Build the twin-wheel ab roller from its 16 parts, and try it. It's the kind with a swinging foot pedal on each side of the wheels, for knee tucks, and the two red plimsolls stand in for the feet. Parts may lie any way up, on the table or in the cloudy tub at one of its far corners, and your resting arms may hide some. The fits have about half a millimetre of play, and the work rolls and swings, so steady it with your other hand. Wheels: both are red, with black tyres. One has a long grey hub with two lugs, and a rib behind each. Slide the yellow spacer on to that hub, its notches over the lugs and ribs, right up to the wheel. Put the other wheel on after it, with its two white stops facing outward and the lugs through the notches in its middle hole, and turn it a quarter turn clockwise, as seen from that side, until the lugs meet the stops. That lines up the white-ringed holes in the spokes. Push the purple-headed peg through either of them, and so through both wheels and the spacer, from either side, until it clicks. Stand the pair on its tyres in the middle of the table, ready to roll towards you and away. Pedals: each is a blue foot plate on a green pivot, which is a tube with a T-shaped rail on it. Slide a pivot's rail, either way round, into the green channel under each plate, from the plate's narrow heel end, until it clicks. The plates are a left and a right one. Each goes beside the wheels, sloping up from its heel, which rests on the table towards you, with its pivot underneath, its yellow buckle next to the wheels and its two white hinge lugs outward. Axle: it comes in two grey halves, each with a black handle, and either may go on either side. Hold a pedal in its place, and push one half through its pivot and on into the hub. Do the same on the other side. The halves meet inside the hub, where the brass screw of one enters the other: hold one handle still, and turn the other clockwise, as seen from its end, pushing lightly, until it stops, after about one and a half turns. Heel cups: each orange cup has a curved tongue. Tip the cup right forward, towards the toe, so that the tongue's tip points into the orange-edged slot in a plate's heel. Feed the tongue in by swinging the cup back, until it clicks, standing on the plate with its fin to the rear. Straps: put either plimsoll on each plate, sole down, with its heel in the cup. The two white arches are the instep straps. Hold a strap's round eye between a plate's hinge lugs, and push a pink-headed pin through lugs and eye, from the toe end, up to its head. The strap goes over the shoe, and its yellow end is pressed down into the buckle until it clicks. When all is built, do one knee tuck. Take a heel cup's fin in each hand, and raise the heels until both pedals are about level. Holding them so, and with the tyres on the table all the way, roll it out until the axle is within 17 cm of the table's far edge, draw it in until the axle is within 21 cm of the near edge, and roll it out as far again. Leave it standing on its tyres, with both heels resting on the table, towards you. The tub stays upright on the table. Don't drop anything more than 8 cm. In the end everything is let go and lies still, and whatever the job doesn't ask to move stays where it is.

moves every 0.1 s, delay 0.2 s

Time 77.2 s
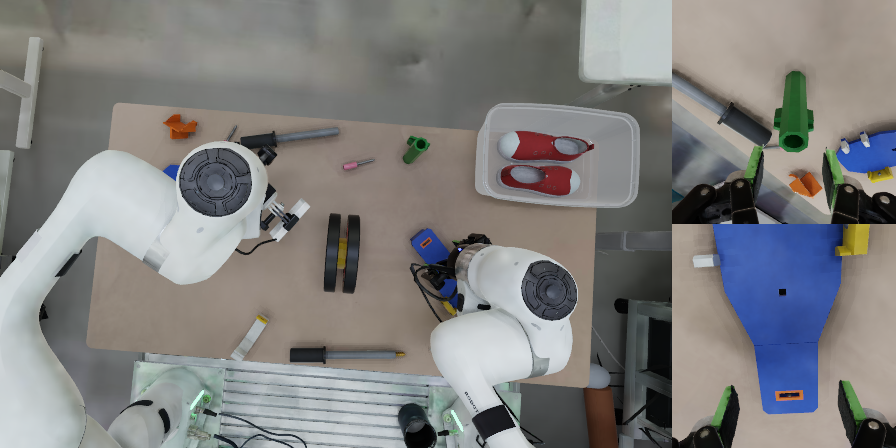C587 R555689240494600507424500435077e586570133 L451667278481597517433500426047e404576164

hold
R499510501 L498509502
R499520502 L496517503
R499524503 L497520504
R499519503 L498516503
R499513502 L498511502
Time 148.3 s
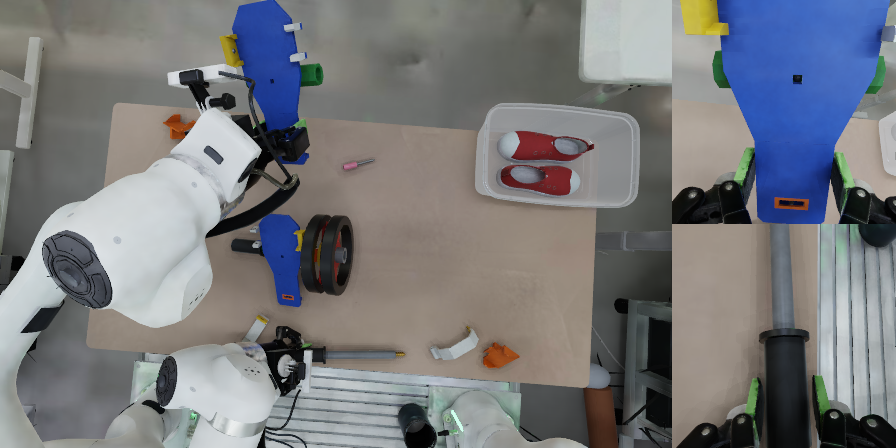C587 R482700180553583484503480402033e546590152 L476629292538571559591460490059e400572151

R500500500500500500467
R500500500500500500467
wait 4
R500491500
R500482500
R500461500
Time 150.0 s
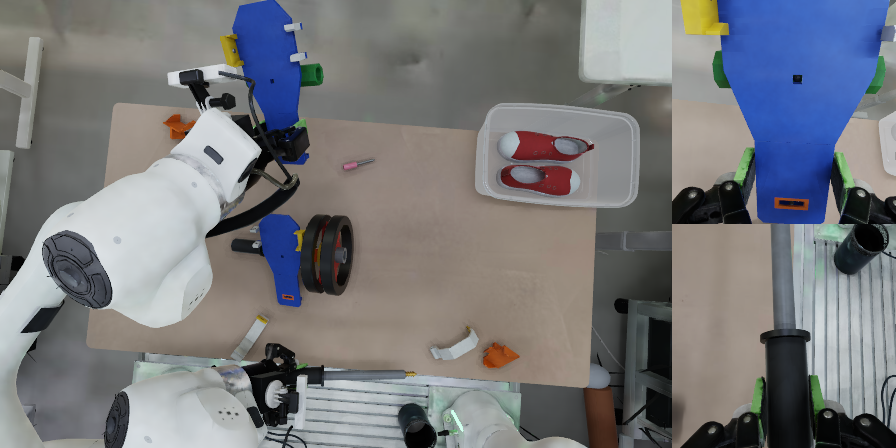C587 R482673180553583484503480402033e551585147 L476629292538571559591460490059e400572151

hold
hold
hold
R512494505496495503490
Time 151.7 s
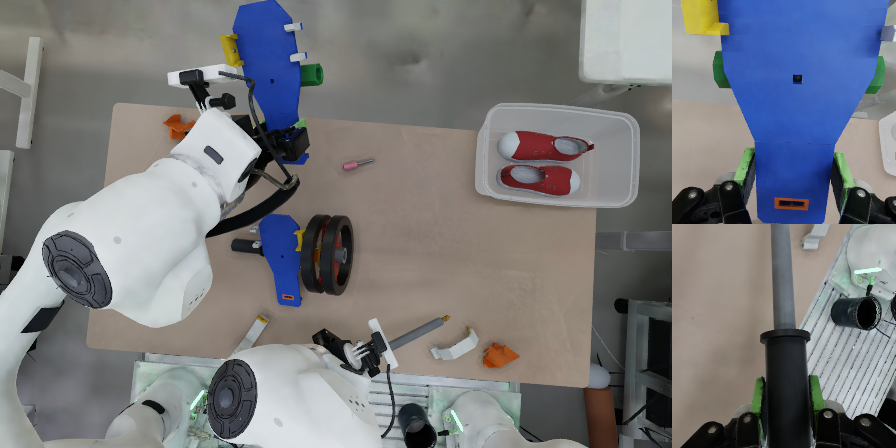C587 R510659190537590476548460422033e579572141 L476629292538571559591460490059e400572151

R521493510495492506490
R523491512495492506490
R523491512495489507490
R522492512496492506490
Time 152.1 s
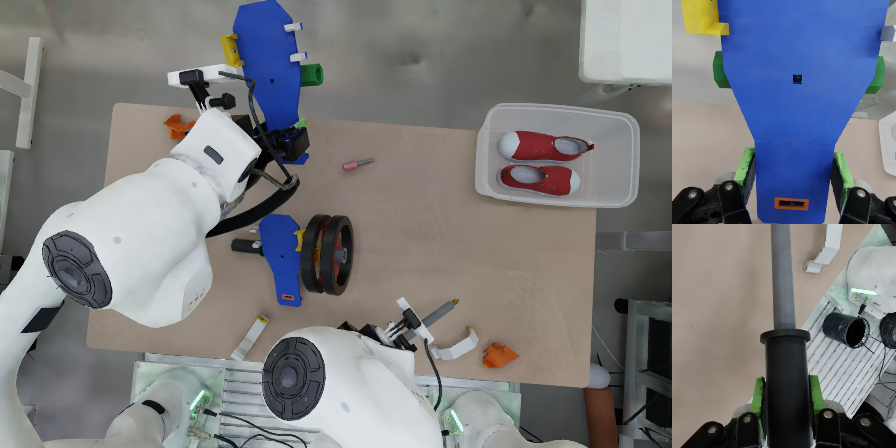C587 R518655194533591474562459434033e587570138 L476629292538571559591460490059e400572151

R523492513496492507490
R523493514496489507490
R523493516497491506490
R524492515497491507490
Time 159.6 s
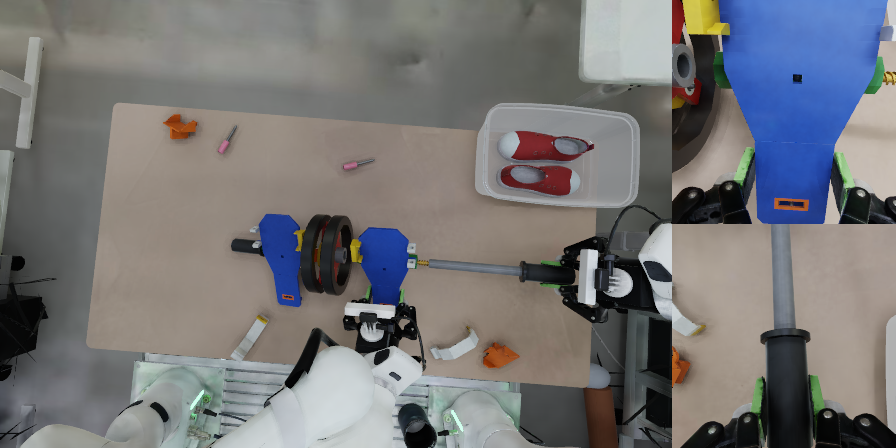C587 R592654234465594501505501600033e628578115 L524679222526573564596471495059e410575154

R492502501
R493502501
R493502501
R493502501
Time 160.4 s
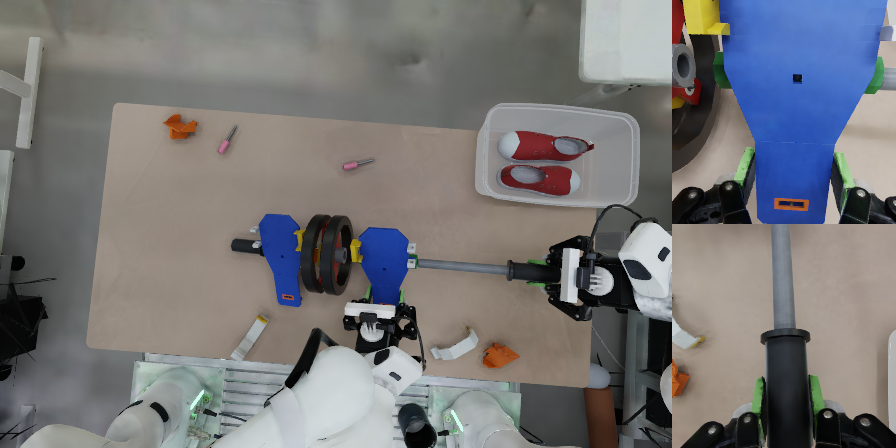C587 R587656235465594501504501600033e627577116 L524679222525573564596471495059e410575154

R490502501 L502499499
R488502501 L503498499
R488502500 L504497499
R487503500 L505496499
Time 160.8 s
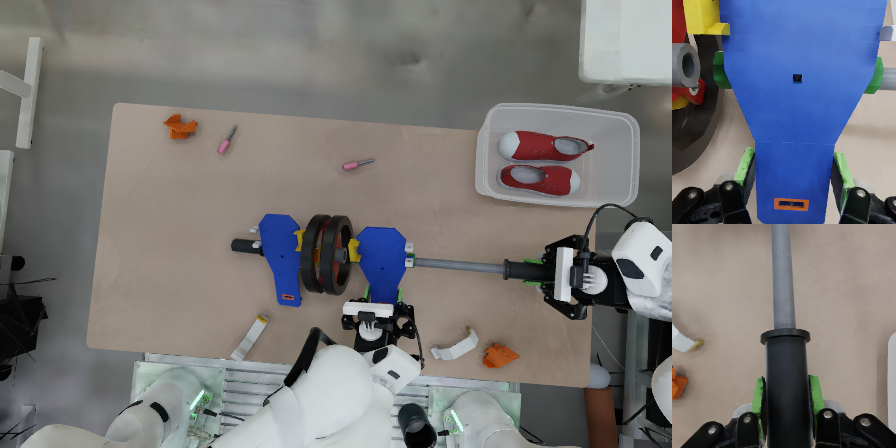C587 R585657235465594501504501600033e627577117 L522680223524573564596471496059e410575154

R493503501
R494502500 L498502501
R492502500
R492502501e494497503
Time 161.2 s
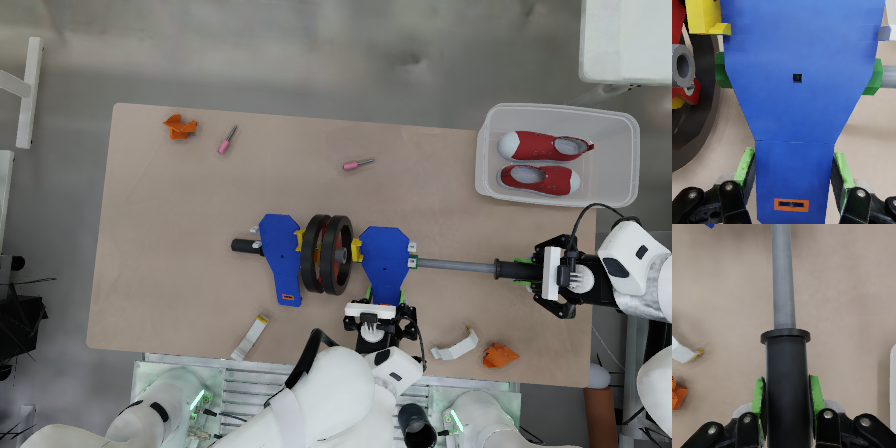C587 R581658235465594501504501600033e626577117 L524679222526573564596471495059e410575154

R492503501e494497503
R493502500
R494502500
R493502500
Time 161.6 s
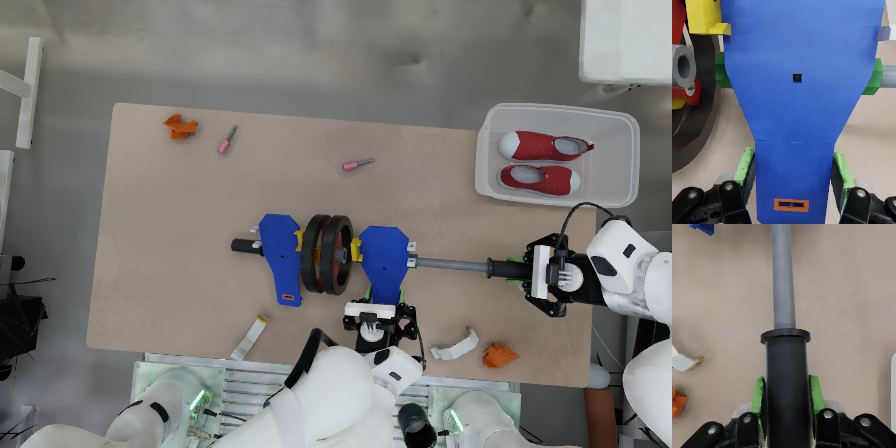C587 R578659235465594501504501600033e625576118 L524679222525573564596471495059e410575154

R492502500
R492502500
R492502500
R492502500
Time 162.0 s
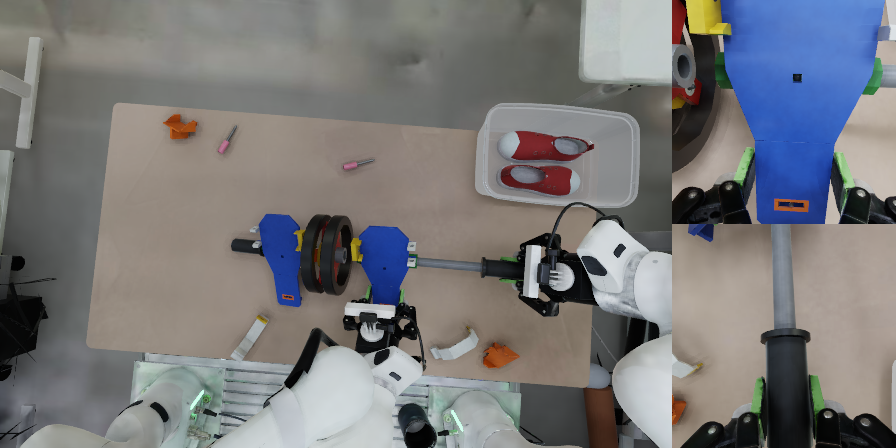C587 R576659235465594501505501600033e624576119 L524679222526573564596471495059e410575154

R492502500
R493502500
R493502500
R492503500
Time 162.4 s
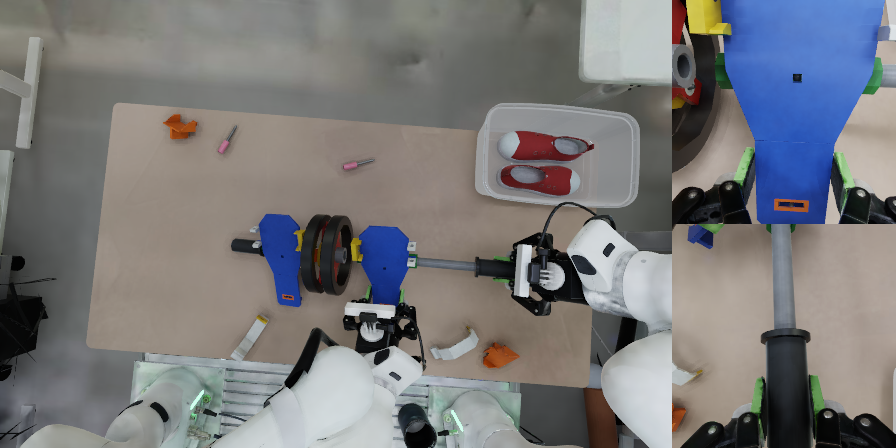C587 R573660236465594501505501600033e624575120 L524679222526573564596471495059e410575154

R491503500
R492502500
R492502500
R493502500
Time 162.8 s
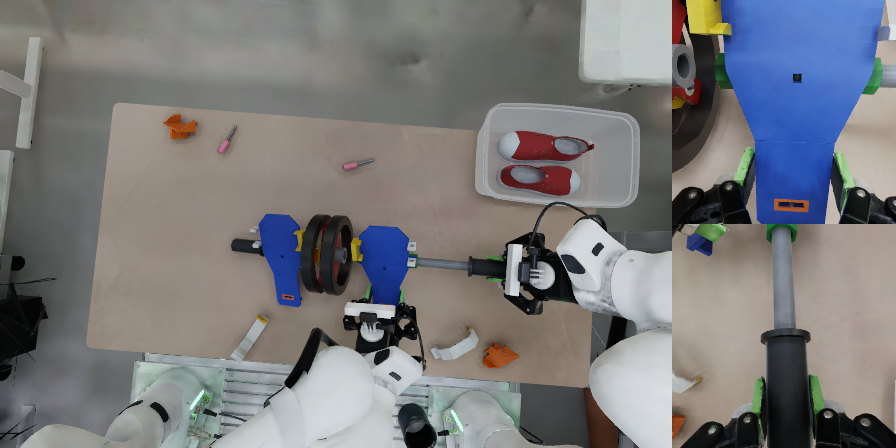C587 R570661236465594501505501600033e623575121 L524679222526573564595471495059e410575154

R492502500
R492502500
R492502500
R492502500
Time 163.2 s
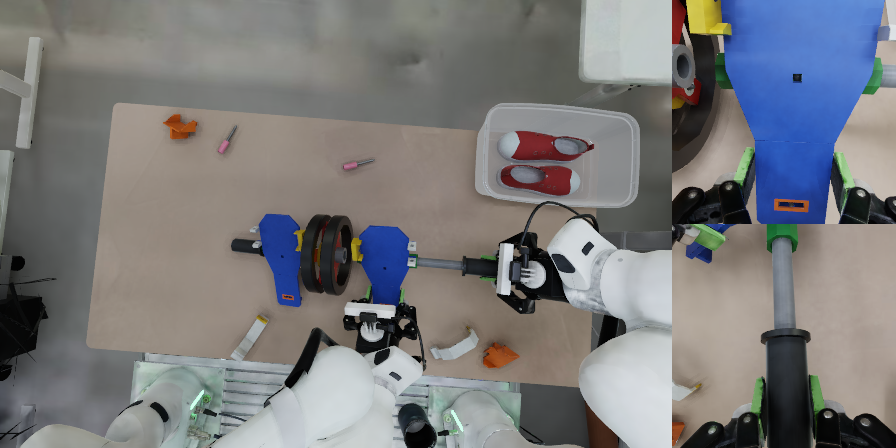C587 R567662236465594501505501600033e622574122 L524679222526573564595471495059e410575154

R492502500
R492502500
R493502500
R493502500
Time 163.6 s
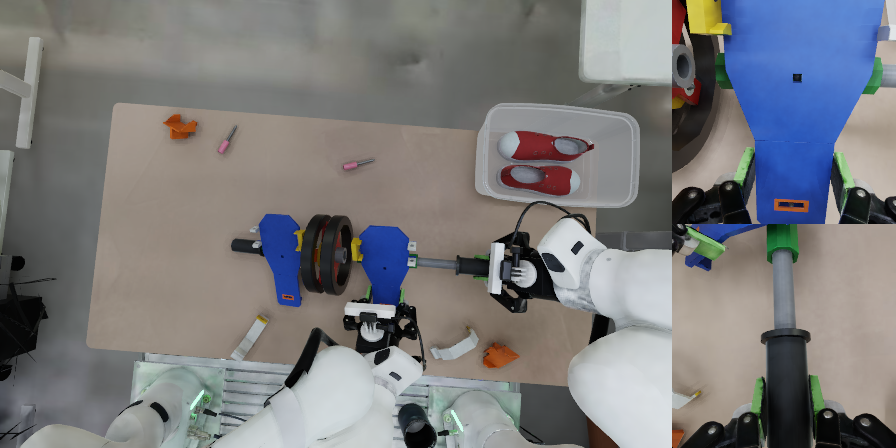C587 R564663236465594501504501600033e621574123 L524679222526573564595471495059e410575154

R492502500
R491502500
R492502500
R493502500
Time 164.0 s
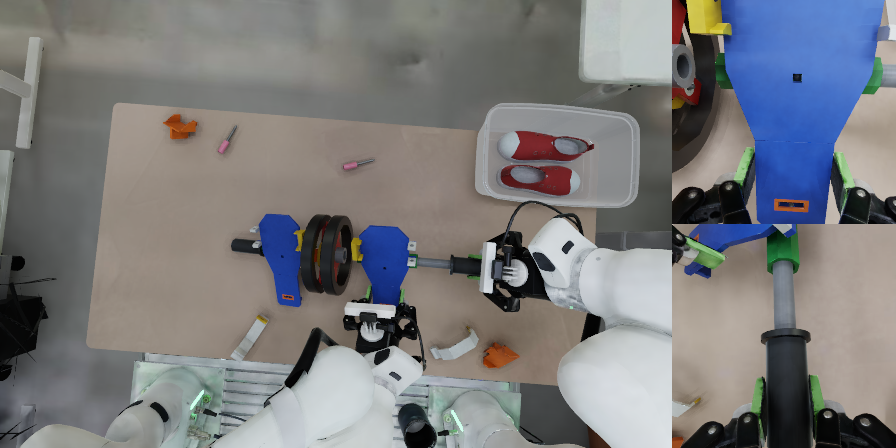C587 R562663236465594501504501600033e621574124 L524679222526573564595471495059e410575154

R492502500
R492502500
R495502500
hold
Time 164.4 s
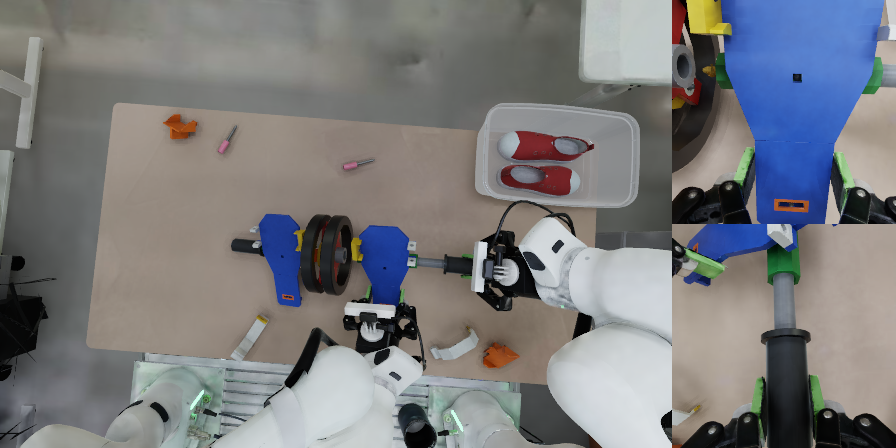C587 R559664236465594501504501600033e620573125 L524679222526573564595471495059e410575154

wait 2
R499499499 L499499499
R497498499 L497498499
R496497499 L496497499
R496497499 L496497499
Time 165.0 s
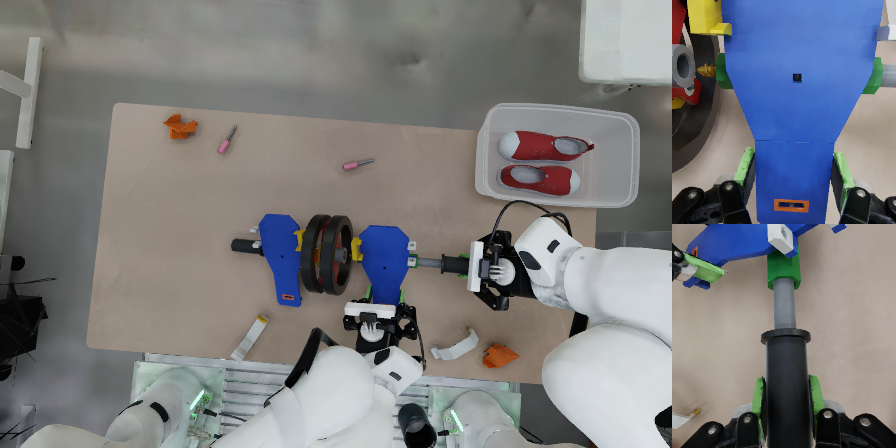C587 R558664236465594501505501600033e619573125 L524679222525573564596471495059e410575154

R498498499 L498498500
hold
hold
hold
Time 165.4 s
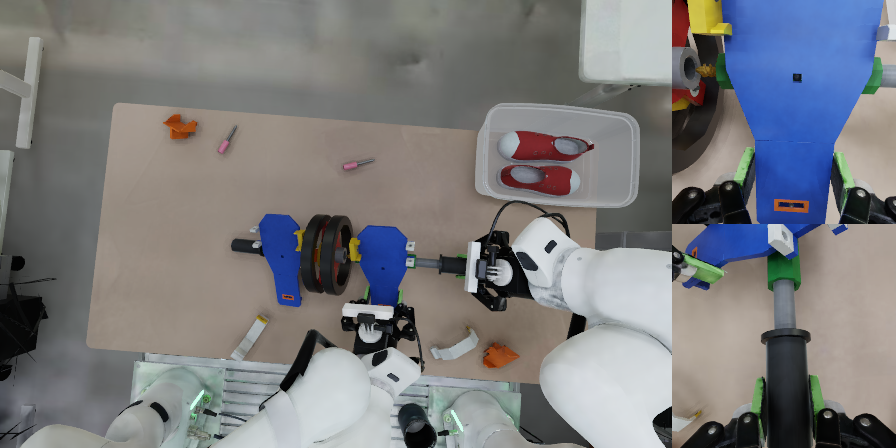C587 R557664236465594501505501600033e619573125 L523678222526573564596471495059e410574153

hold
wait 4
R496501500 L495501500500501500490
R493502500 L491502501
R490503501500501500490 L489503501
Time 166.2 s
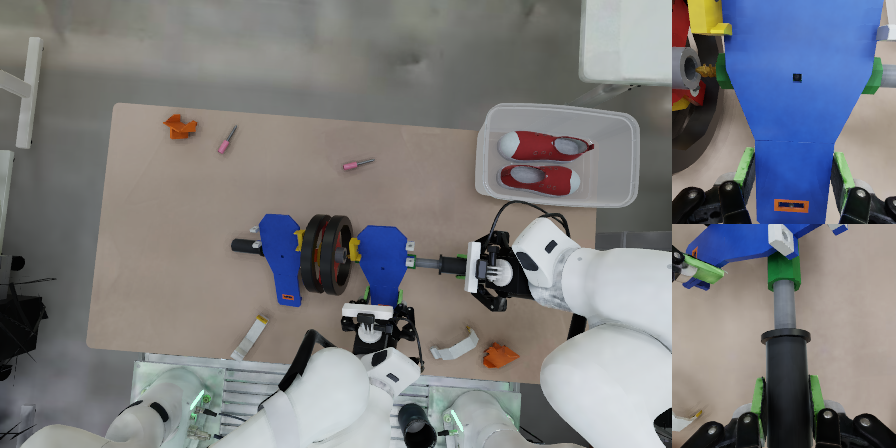C587 R557663236465594501505501600033e619573125 L522678222526573564595471494059e409574152

R490504501 L490503502
R491504501 L490503501
R490503501 L490503502
R492503501 L494503502502499501490
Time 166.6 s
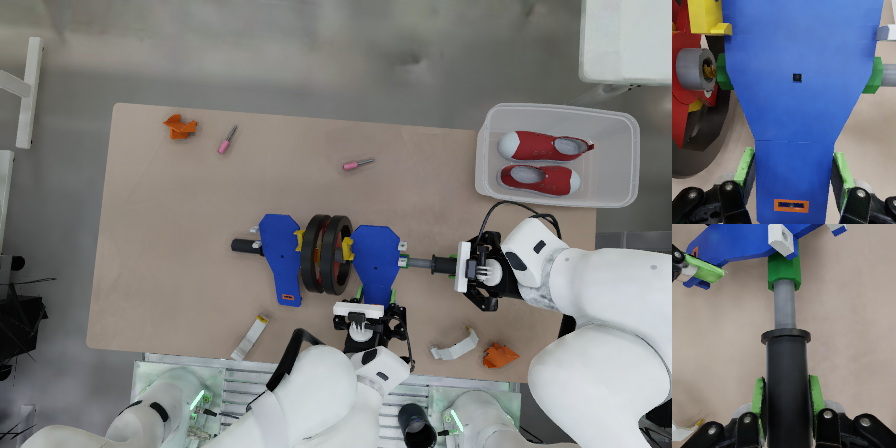C587 R553664236465594501505501600033e618573127 L518679222526573563595471494059e408573149

R494503502 L498503502503499500490
R495502501 L501503501504498500490
R494502501 L502503501504498500490
R493503501 L503503501504499500490
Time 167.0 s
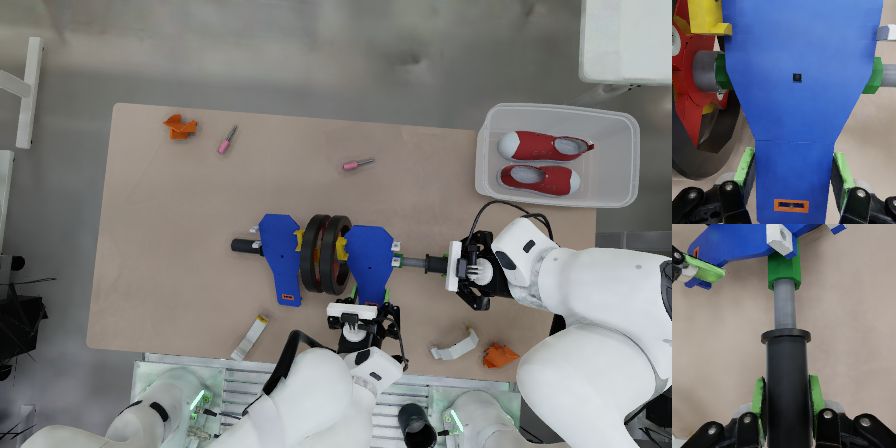C587 R551665236465594501505501600033e617572128 L516680223525571566596471494059e408573148

R491503501 L504502501503499499490
R491502502 L504502501
R491502501 L504501501503499500490
R492503501 L503502501504499500490
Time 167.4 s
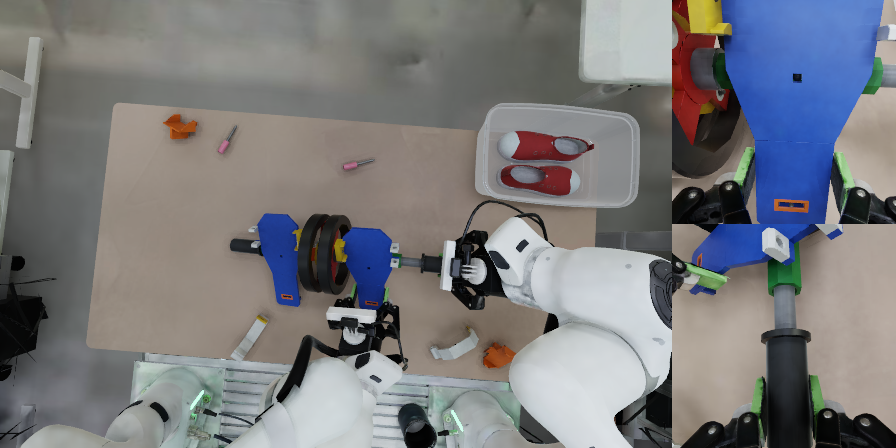C587 R548666236465594501505501600033e616572129 L516681223524568570596472495059e409574150

R492503501 L504502500503500499490
R494502501 L504501500
R498501502 L503500500
hold
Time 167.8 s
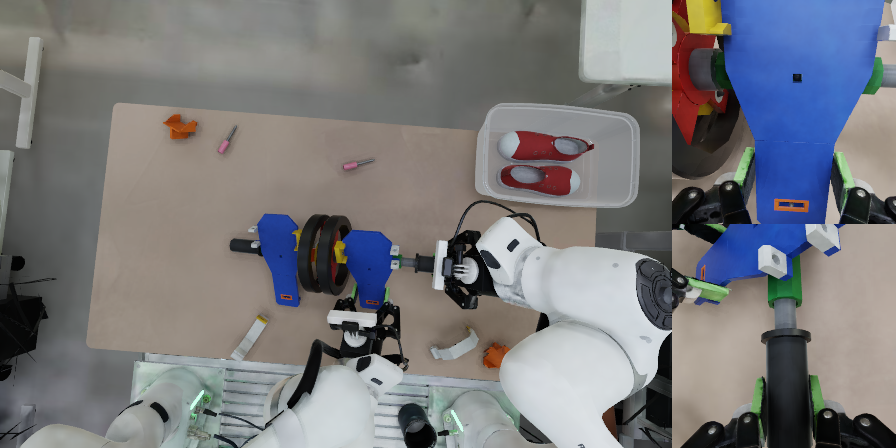C587 R546667236465594501505501600033e615572129 L517681223524565572596472494059e409574151

hold
hold
hold
hold
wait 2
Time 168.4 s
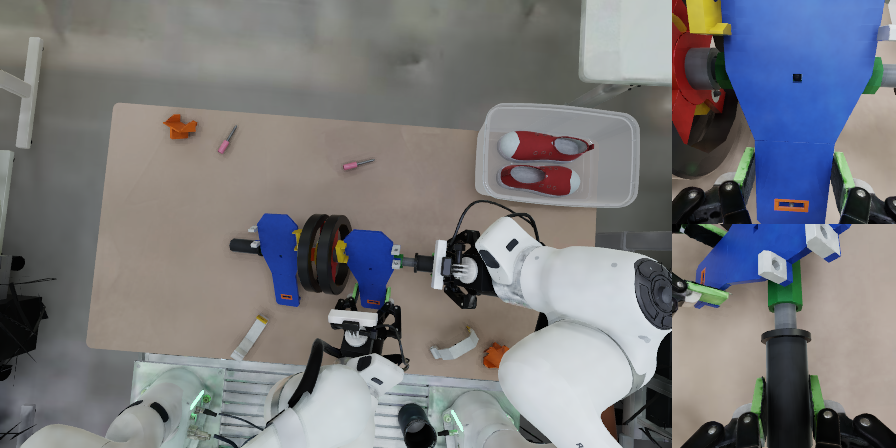C587 R546667236465594501505501600033e615572130 L517681223524565572596471494059e409574151

hold
R500503500500500502490 L501504501504499502490
R502506500500500504490 L503507502507498503490
R502509500501500505490 L505509502508497503490
R502508500501500504490 L505508502508498503490
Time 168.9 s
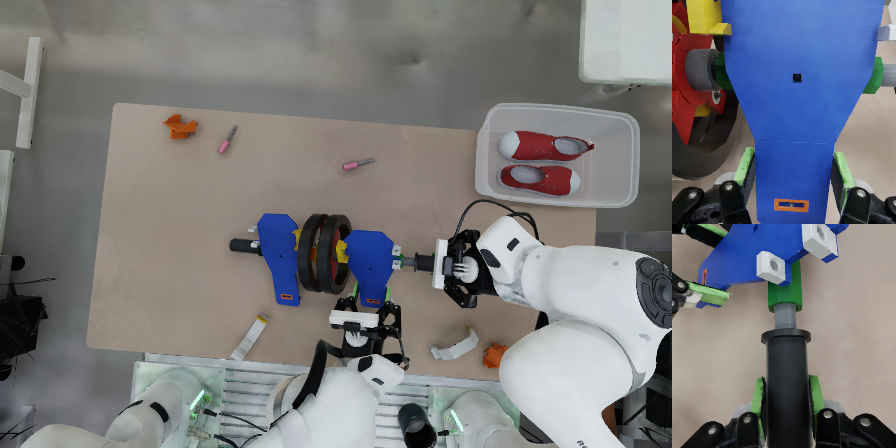C587 R547668236462593501505502600033e615572130 L517682224522562576596474494059e411575154

R501507499501500504490 L504507502508498503490
R501507499500500504490 L504508502508498502490
R502508499500500504490 L504508502508498503490
R502508500500500504490 L504508503508498503490
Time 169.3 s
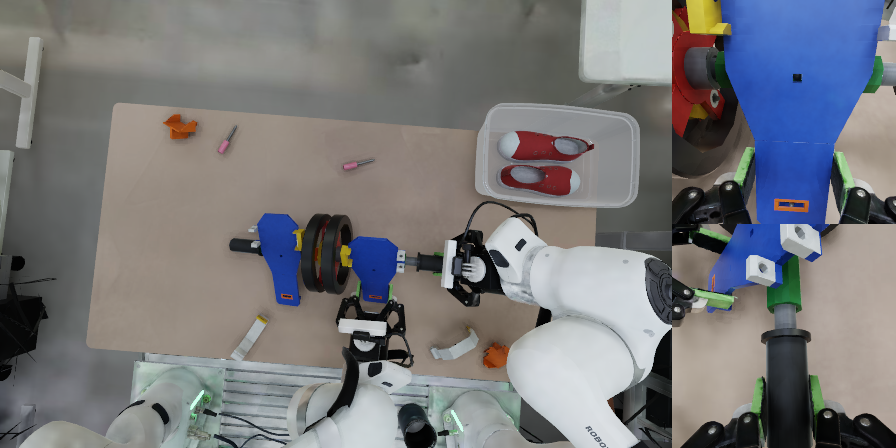C587 R548671236457590501505501600033e617572130 L519686225517553583598479494059e416578161

R500505499 L503505501505499502514
R499502499 L501502500501500501509
R497499500 L499501499499501500509
R498499499 L498500500
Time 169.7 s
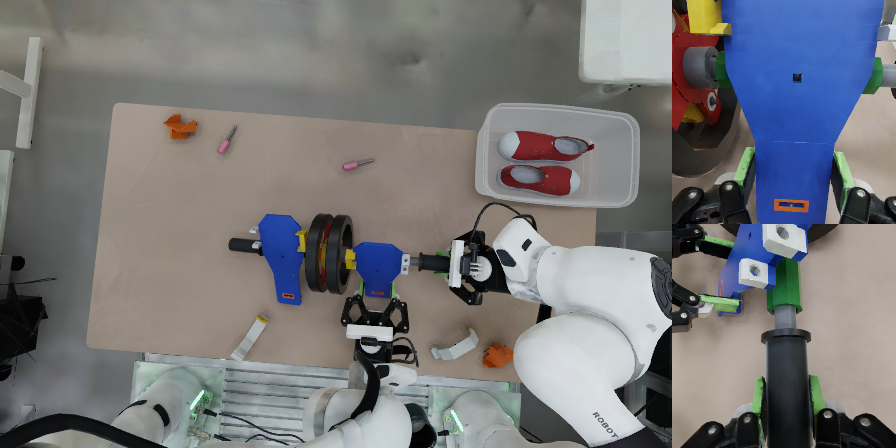C587 R549673236454589501505502600033e618573131 L521688226514547587598482494064e420581166

R498499499 L497501500
L497501500
hold
hold
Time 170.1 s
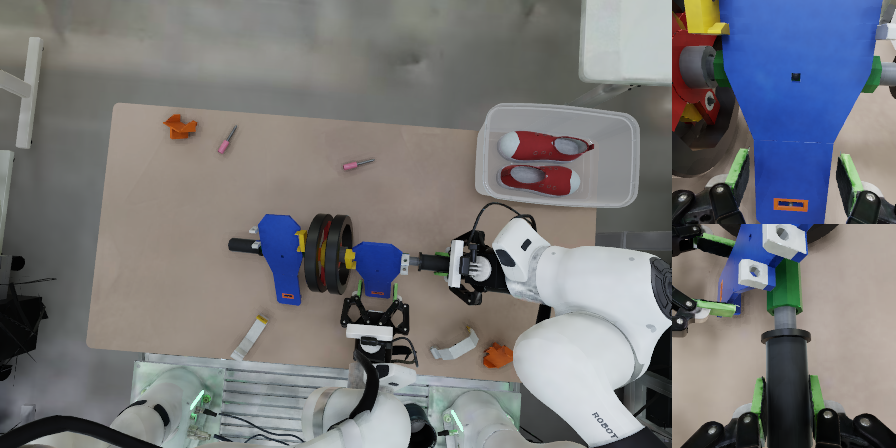C587 R549673237454589501505501600033e618573131 L520688226514547587598482494068e420581165

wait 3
L499496493
L498492486
L497482481500500500485
L496477483500499500485
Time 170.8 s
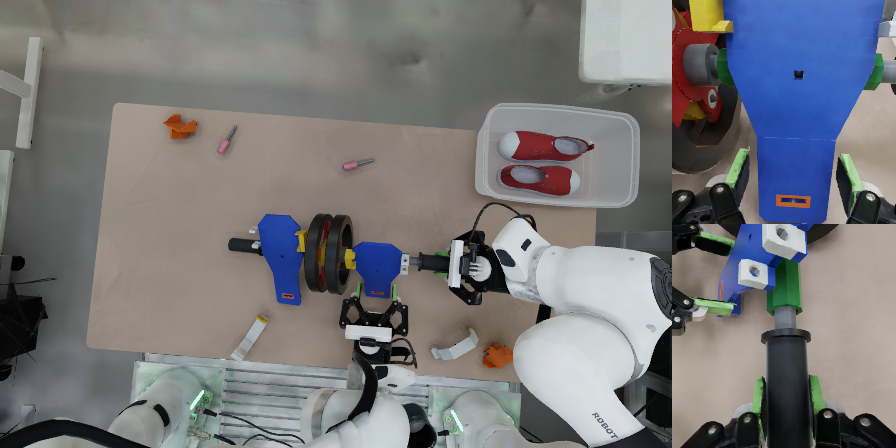C587 R549673236454589501505501600033e618573131 L520686223514548587598482494068e419579163

L497482489500499500487
L497487492
L498491493
L498487494
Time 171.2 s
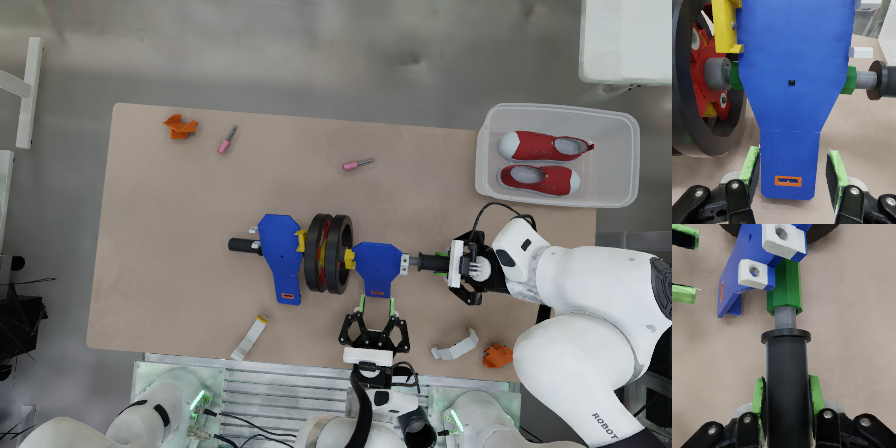C587 R549673236454589501505501600033e618573131 L519679218514547587598482494052e415576155

L499489494
L498494496
L499495497
L499495497
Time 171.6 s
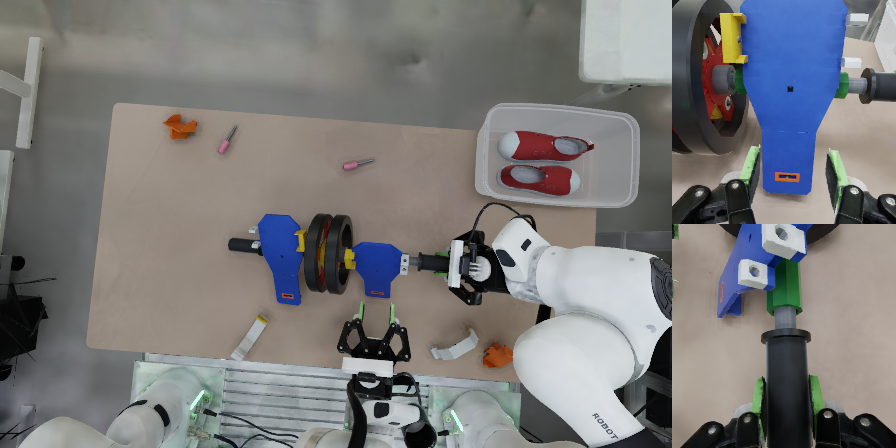C587 R549673236454589501505501600033e618573131 L518674215514547587598482494052e413575150

L499494496
L499494496
L499496497
hold
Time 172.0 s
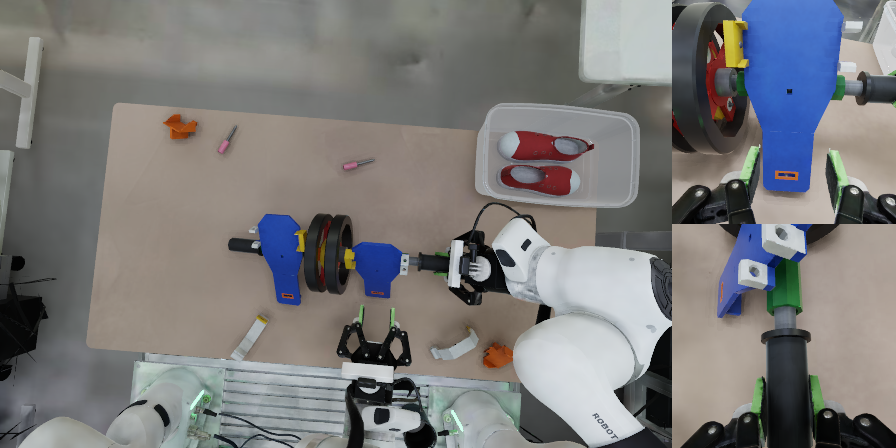C587 R549673236454589501505501600033e618573131 L518671214514547587598482494052e412574148

hold
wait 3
Re487496496
Re472493493
Re462492492
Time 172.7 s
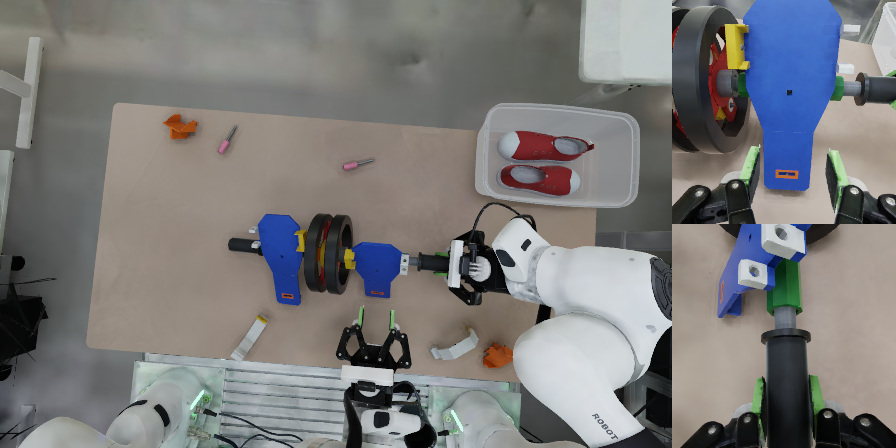C587 R549673236454589501505501600033e615572130 L518671214514547587598482494052e411574147

hold
hold
hold
hold
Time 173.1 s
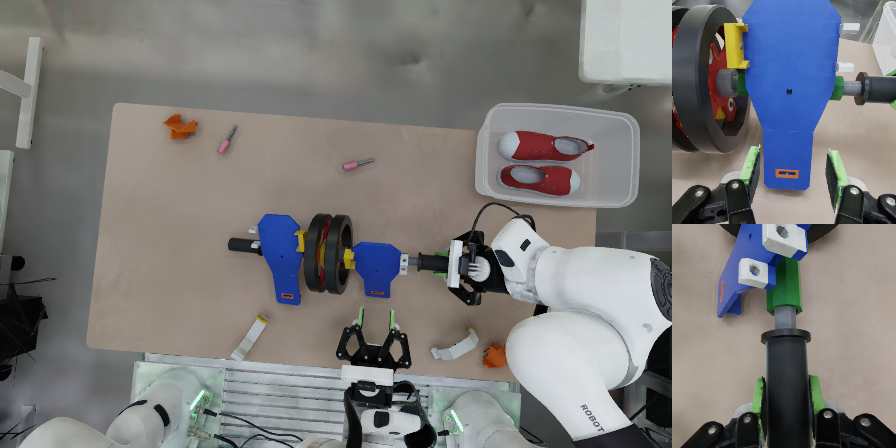C587 R549673236454589501505501600033e607570128 L518671214514548587598482494052e411574146

L486498500496496496500
L472496500492491491500
L463493500490489489500
L464493497491490489500
L465497497490490490500
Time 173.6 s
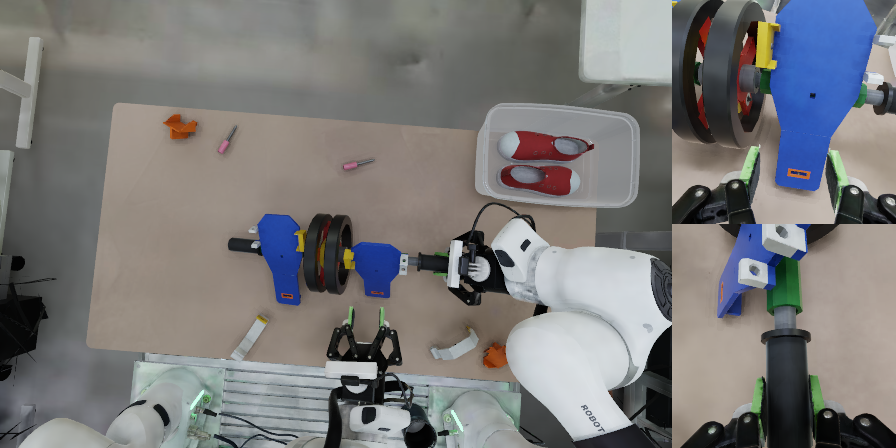C587 R549673236454589501505501600033e607570128 L509670214510554584596471508052e405573138

L465496498490489490500
L465495499490489490500
L466495499490490489500
L466497501490490489500
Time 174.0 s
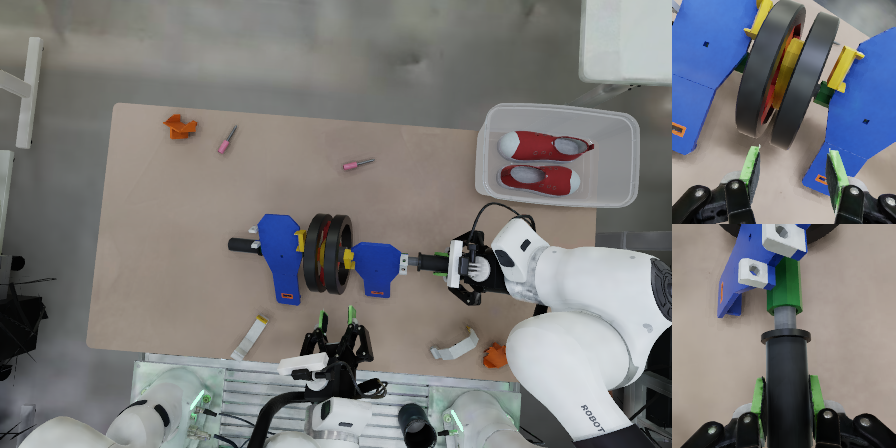C587 R549673236454589501505501600033e607570128 L495668213505564577587460528052e395573124

L466498503490490489500
L467499505490490490500
L467499506490490489500
L467500508491490489500
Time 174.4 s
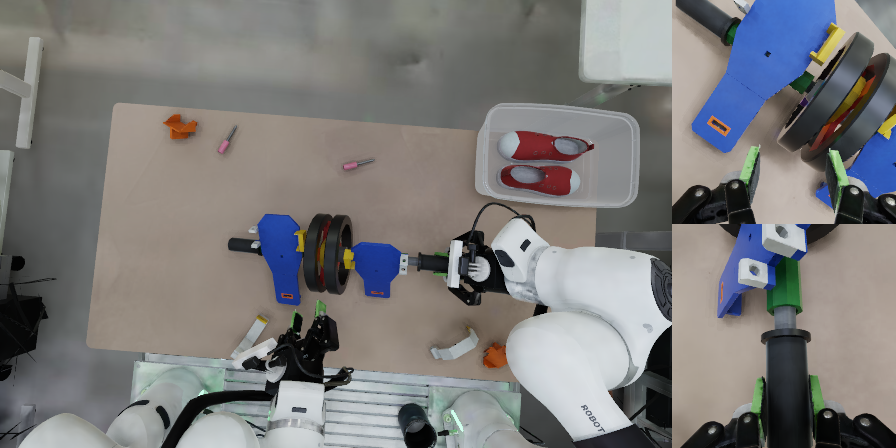C587 R549673236454589501505501600033e607570128 L480668215504574568573452548052e384575116

L468501509491490489500
L469503511490490489500
L470503513490491489500
L482501507495495493500
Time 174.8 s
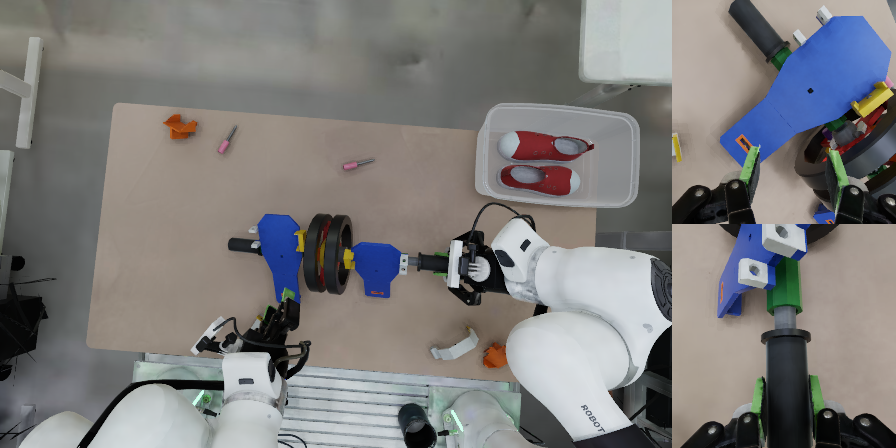C587 R549673236454589501505501600033e607570128 L466668219506581558556449566052e377577113

L483502508495495493500
L479503511493491491500
L479503513494494493500
L482502512495495493500
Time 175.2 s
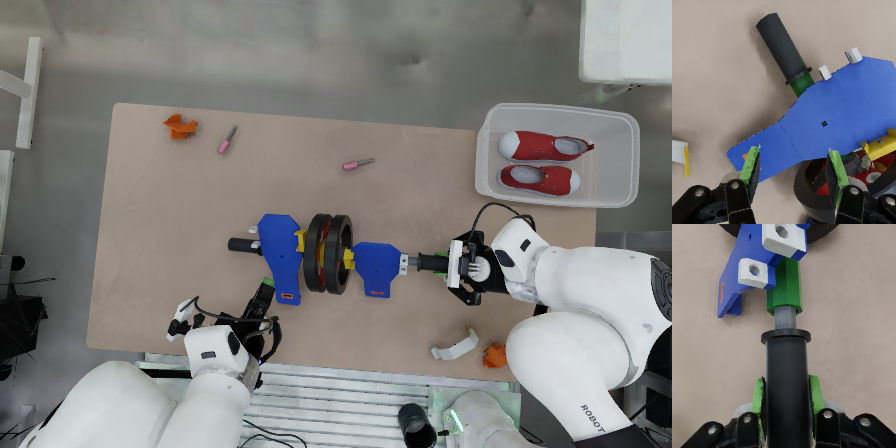C587 R549673236454589501505501600033e607570128 L457670224509586550541451577052e372578113

L479504512492492491500
L479503512494494492500
L481502512494494492500
L480503513493492491500
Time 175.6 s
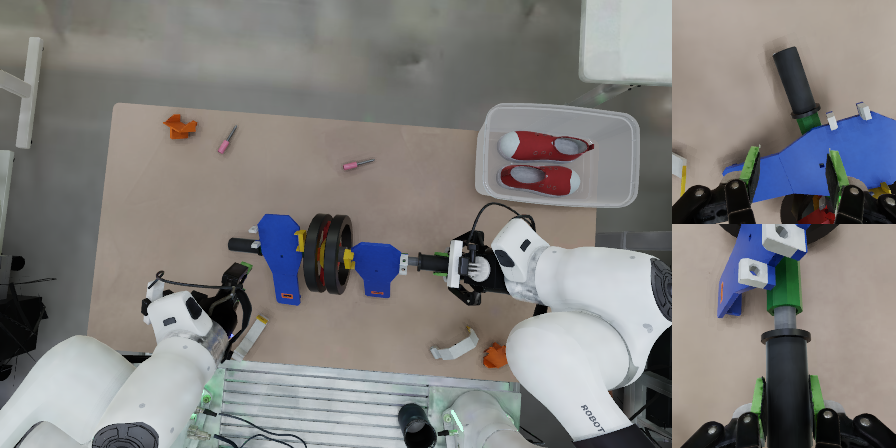C587 R549673236454589501505501600033e607570128 L447671230513589544529454584052e370578115

L480503513494494493500
L487509513494494493500
L492514513493492491500
L491511513495494493500
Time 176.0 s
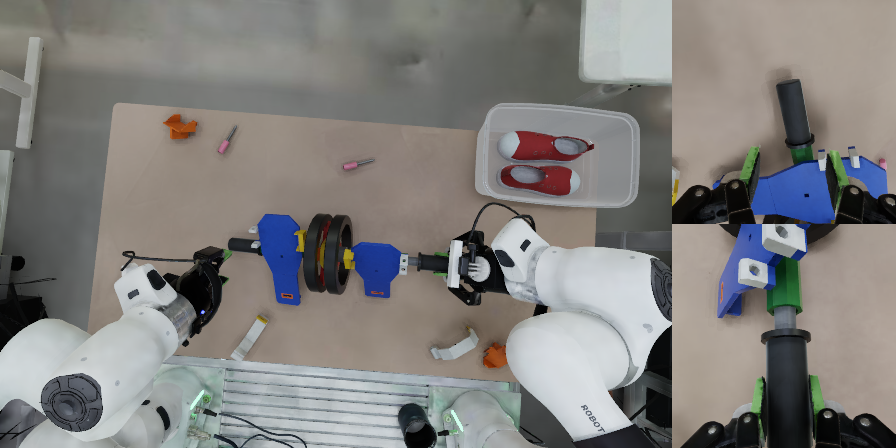C587 R549673236454589501505501600033e607570128 L440673234518591538514460590052e368578117

L500510508497497495500
L507511503497497496500e500496516
L506515506497497496500
L505511505498498497500
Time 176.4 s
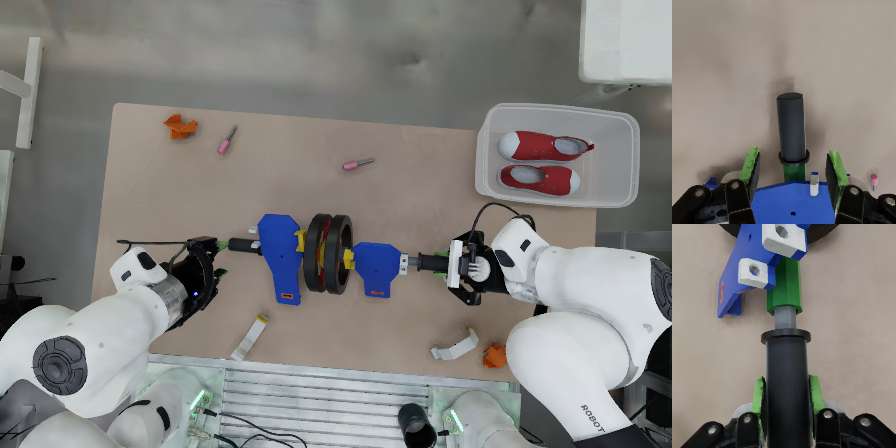C587 R549673236454589501505501600033e607570128 L438679238522592533505465594052e370576123

L504506503499498497500
L503505503499498497500
L503507503499498498500
L503507502499499498500
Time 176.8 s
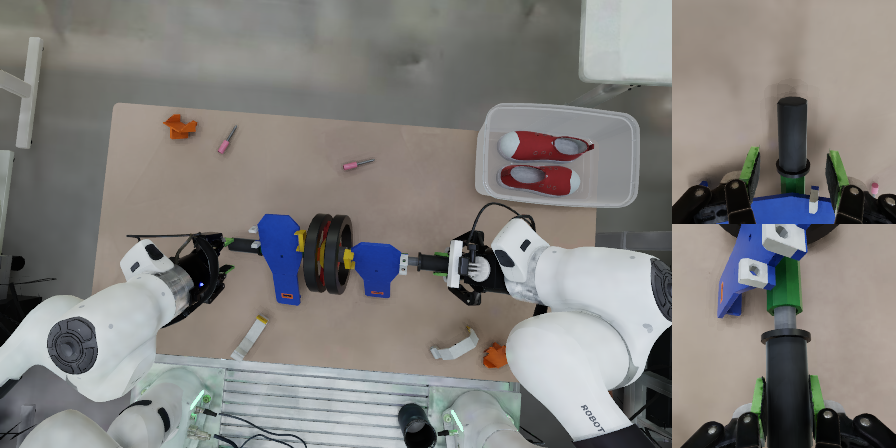C587 R549673236454589501505501600033e607570128 L439683240524592531500467595052e371574129

L503505503499498498500
L502504503
L502502502
L502500501
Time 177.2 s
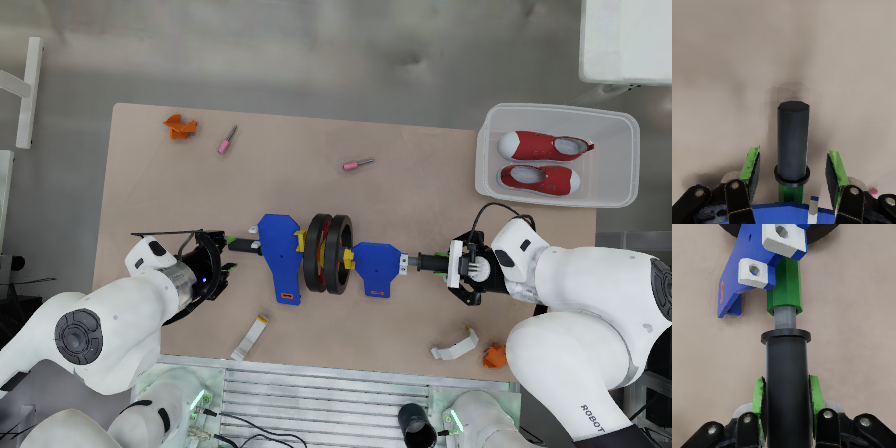C587 R549673236454589501505501600033e607570128 L440686241525592530498469595052e372574132

hold
hold
hold
hold
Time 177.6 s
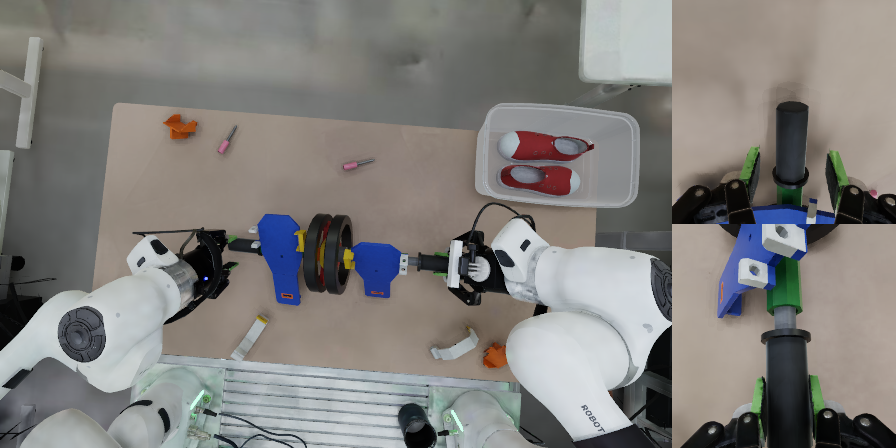C587 R549673236454589501505501600033e607570128 L440686241525592531498469595052e373573133

hold
L503510501504499499500
L506520503508498499500
L506525504508498500500
L505519506504498500500
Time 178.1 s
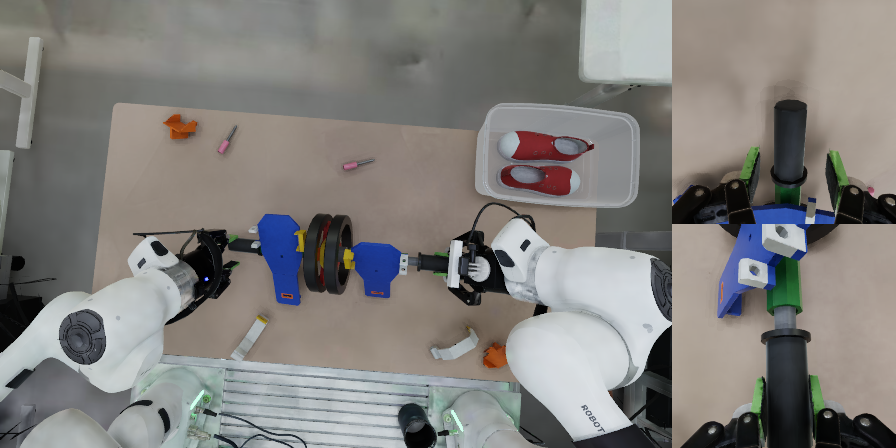C587 R549673236454589501505501600033e607570128 L441689241526590536496464593052e375573135

L504512508
L504512507
L503509505
L501503503500500501460
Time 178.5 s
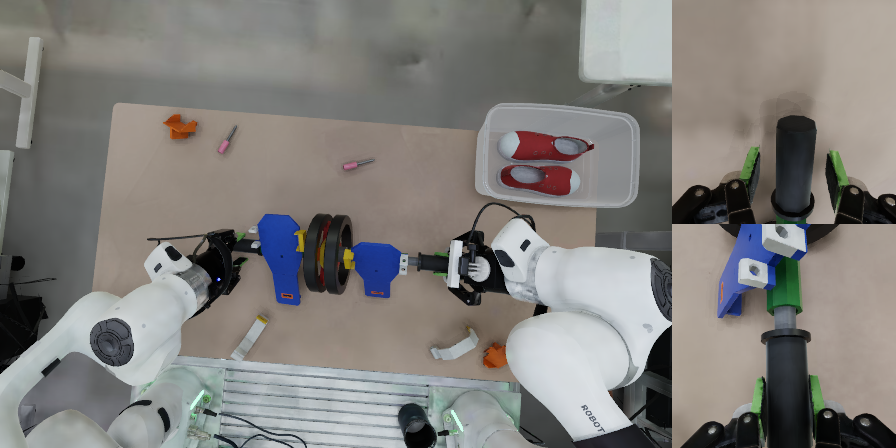C587 R549673236454589501505501600033e607570128 L443696243526588539495461592052e381572141

L499499501500500500460
L499499500500500500460
L500500500500501500460
L500500499500501500469
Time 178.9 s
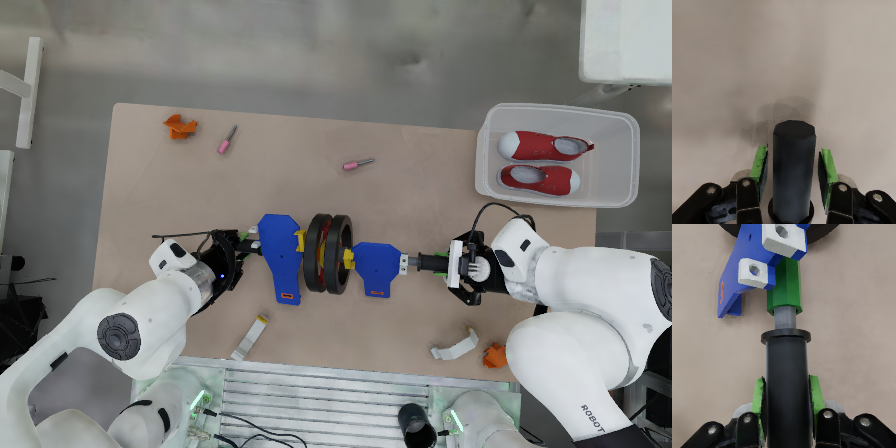C587 R549673236454589501505501600033e607570128 L443697244525588539494461592031e383571144

L500501499500500500469
L500501499500500500469
hold
hold
